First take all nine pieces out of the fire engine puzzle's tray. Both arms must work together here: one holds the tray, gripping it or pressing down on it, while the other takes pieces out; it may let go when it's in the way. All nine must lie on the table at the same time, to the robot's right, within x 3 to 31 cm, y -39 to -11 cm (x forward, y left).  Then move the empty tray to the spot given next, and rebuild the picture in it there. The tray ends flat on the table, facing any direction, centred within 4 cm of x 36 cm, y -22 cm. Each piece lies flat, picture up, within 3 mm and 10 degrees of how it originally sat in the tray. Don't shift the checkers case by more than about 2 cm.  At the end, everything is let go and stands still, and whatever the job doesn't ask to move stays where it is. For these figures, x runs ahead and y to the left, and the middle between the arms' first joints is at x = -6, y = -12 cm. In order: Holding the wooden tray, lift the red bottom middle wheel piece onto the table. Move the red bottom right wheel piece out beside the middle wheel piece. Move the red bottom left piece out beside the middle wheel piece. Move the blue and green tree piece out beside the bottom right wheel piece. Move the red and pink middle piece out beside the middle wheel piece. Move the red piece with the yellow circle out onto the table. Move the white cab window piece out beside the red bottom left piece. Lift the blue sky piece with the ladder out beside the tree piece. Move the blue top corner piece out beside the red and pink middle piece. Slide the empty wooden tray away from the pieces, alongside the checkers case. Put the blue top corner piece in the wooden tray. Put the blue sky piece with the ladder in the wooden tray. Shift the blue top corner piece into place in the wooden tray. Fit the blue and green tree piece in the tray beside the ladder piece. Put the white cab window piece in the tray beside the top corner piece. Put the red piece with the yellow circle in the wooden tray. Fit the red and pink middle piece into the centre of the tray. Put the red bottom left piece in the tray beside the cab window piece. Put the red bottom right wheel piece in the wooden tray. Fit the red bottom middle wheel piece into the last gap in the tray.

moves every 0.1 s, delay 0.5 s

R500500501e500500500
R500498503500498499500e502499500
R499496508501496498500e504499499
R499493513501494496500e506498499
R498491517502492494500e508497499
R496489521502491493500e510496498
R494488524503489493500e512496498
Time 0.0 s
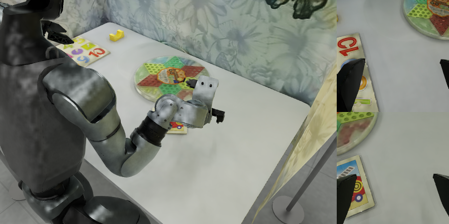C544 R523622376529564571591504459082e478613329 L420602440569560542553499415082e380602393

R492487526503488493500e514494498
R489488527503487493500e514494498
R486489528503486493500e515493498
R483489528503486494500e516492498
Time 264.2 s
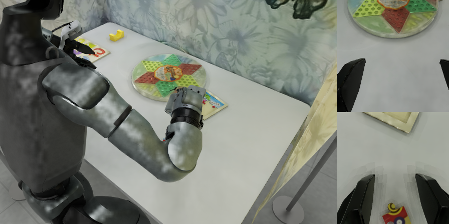C544 R514638374523585547591498459043e501591312 L440615426577561522527500404081e383607388

R499497483502491498500
R500499480501491498500
R501497486502492498500
R503498490501495498500
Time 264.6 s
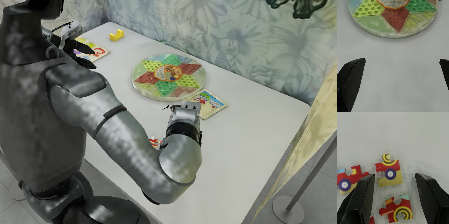C544 R511638362512585551598499479043e499582299 L440615426577561522527500404081e383607388

R504501491
R504504491
R504506489
R503507489
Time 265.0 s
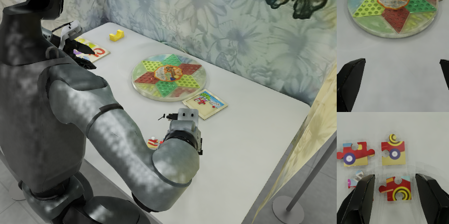C544 R509638356506584554600499490043e497577295 L440615426577561522527500404081e383607388

R501508489
R501508489
R501506491
R501505493
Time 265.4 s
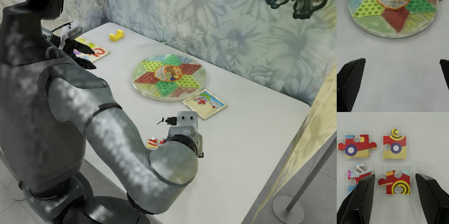C544 R510638354506583556600498493043e496576294 L440615426577561522527500404081e383607388

R501504493
R502503493
R502502494
R502502494
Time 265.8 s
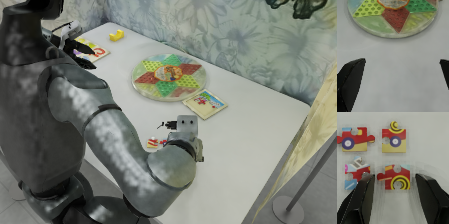C544 R510640353506583556600497493043e495577293 L440615426577561522527500404081e383607388

R502502494
R502502494
R502502494
R502501495
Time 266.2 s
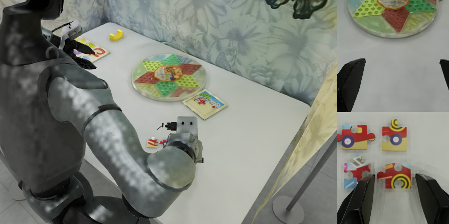C544 R509640353506583556600498493043e495577293 L440615426577561522527500404081e383607388

R502501497
R501501498
R501500499
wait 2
R502503500
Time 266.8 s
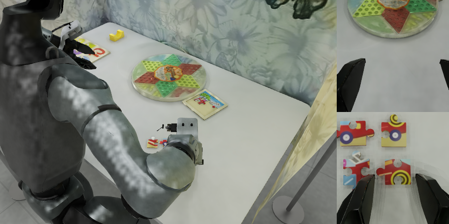C544 R510641351506583555600498492043e495577293 L440615426577561522527500404081e383607388

R502505500
R501507498
R498507496
R499504498
R498503498
R498503497499500501481
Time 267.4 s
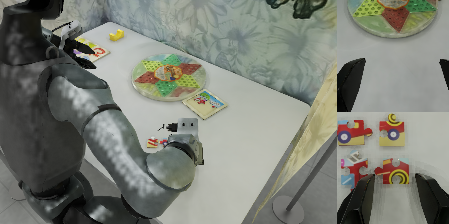C544 R511641352507583555600497492043e495577293 L440615426577561522527500404081e383607388

R498503497499500501481
R499503497499500501489
R498503497
R498503497
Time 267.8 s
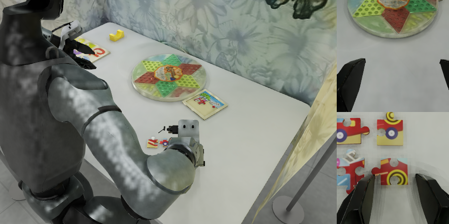C544 R511642352507583555600497492043e495578293 L440615426577561522527500404081e383607388

R498503497
R498503497499500501506
R498503497
R499500498
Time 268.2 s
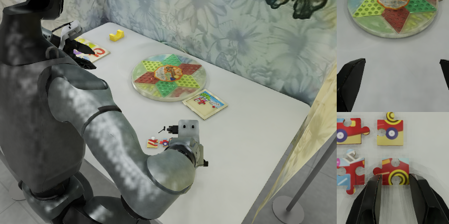C544 R511642352507583556600497492028e495578293 L440615426577561522527500404081e383607388

R499497499
R499493499
R499488500
R502484510501505500500
R506483518501509500500
R510489529501514501500
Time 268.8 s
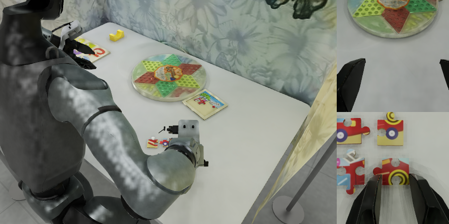C544 R511642351506583555600497493028e495577293 L440615426577561522527500404081e383607388

R512495534500518501500
R510502534498520503500
R509506528496520504500
R510506528496519504500
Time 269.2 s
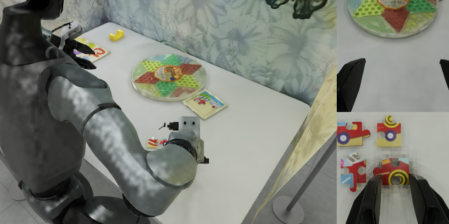C544 R512638354509584554599497488028e497577295 L440615426577561522527500404081e383607388

R511505530497519503500
R512504531498519502500
R513503532498520502500
R514502534498520501500
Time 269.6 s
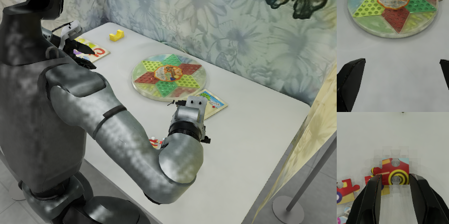C544 R517635369522582553594497466028e500586304 L440615426577561522527500404081e383607388

R514501534498519501500
R510501521499512501500
R509500518500511501500
R508497521501510500500
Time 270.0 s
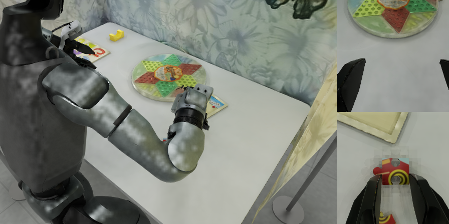C544 R522636381532583545583497445028e502594318 L440615426577561522527500404081e383607388

R508495525501510500500
R508496518500508499500
R507499514500506498500
R505500514501504498500
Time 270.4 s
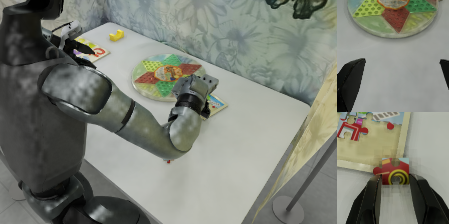C544 R526638390539585536572496430028e501597332 L440615426577561522527500404081e383607388

R504499514501502498500
R503498514502501499500
R502498513502501499500
R502498514502501499500
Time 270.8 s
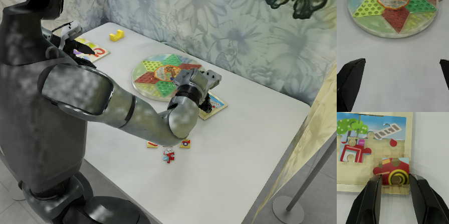C544 R528638396542585531563497422028e500597339 L440615426577561522527500404081e383607388

R502497514502501498500
R502496512
R501494510
R500493508
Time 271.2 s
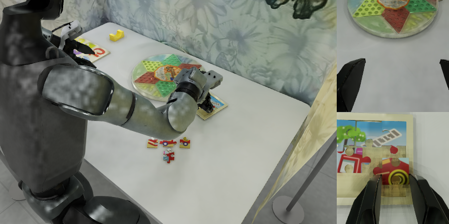C544 R529640398543585529560497420028e500596342 L440615426577561522527500404081e383607388

R499493508
R499493508
R499493508
R499493508
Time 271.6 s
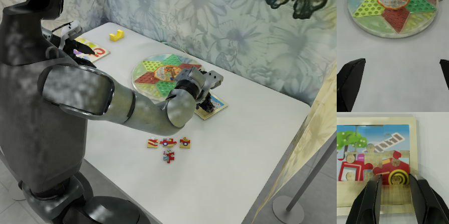C544 R530641400544585528558497419028e499596344 L440615426577561522527500404081e383607388

R499493508
R499495507
R499496505
R499497503
R500497503
R500498502
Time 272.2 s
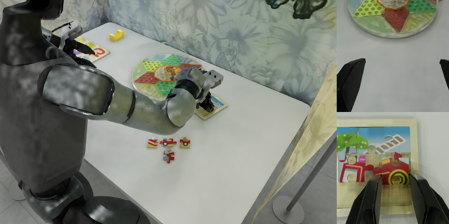C544 R530640401545585529559497419028e499596345 L440615426577561522527500404081e383607388

R500499502
hold
hold
R500498501
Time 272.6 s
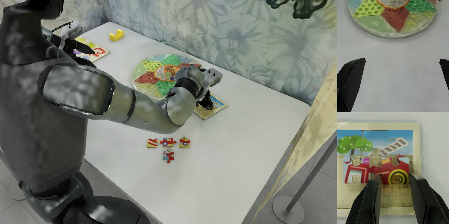C544 R530640401545584530559497420028e499596345 L440615426577561522527500404081e383607388

R500498501
R500501501
R500504500
R500505500
R499505499
R499505498
R499503498
R499502499499500501514
R499502498499500501506
R499502498
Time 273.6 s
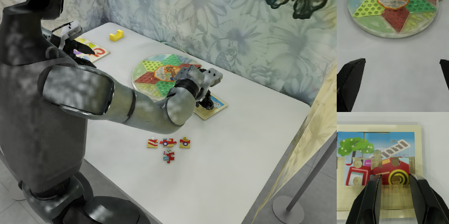C544 R530640402545584531560497420028e499596345 L440615426577561522527500404081e383607388

hold
hold
hold
hold
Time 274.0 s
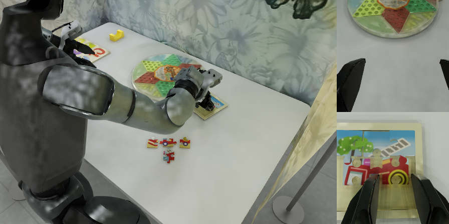C544 R530641402545584530560497420037e499596345 L440615426577561522527500404081e383607388

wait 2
R500497500
R500494500
R501491502
R502490503
R500493508501500500466
R499496510501500500466
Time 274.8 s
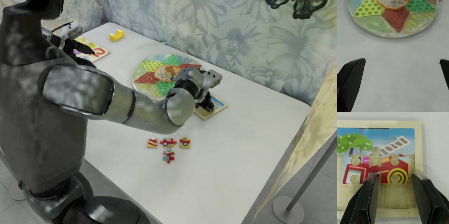C544 R530641401545584530560496420034e499596345 L440615426577561522527500404081e383607388

R498499510501500500482
R497500509
R497500509
R498499507
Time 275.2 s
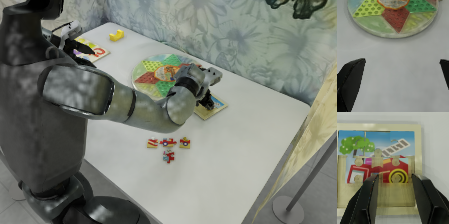C544 R530639402545584530560497420019e499595346 L440615426577560522527500404081e383607388

R500502506
R500504505
R500503505
R501500503
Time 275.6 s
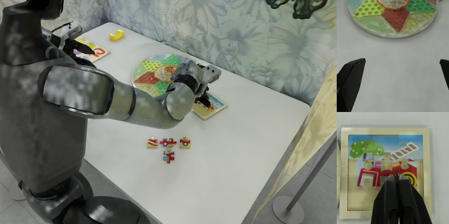C544 R528639405544585531560498420000e499594348 L440615426577560522527500404081e383607388

R501498503
R500498503
R500498502
R500498502
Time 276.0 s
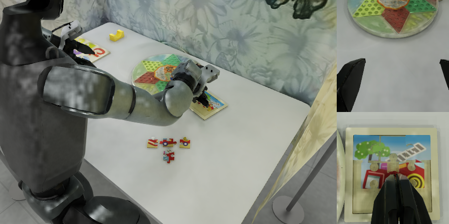C544 R528640406544585530560498420000e498594350 L440615426577560522527500404081e383607388

R500498503
R500498502
R500498502
R500498502
R500498502
R500498502
R500498502
R500498502
hold
R501499502
R501499502
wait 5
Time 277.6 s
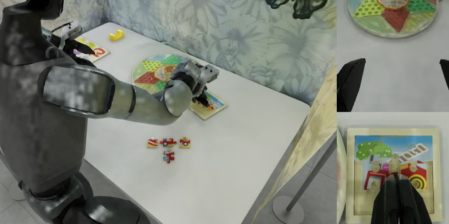C544 R528640407544584531560497420000e498594350 L440615426577560522527500404081e383607388

hold
R500502501
R500505501
R499505500
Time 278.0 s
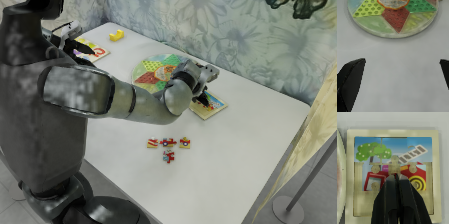C544 R528640407545584531560497420000e498594350 L440615426577560522527500404081e383607388

R499504499
R499502499
R499502499
R499503498
R499503498
R499503498499500500514
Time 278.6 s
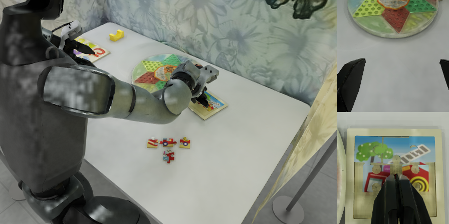C544 R528641407545584531560497420000e497594351 L440615426577560522527500404081e383607388

R499503498499500500509
R499502498499500500512
R500502498499501500506
R500502499499501500511
R500502499500501500508
R501501498
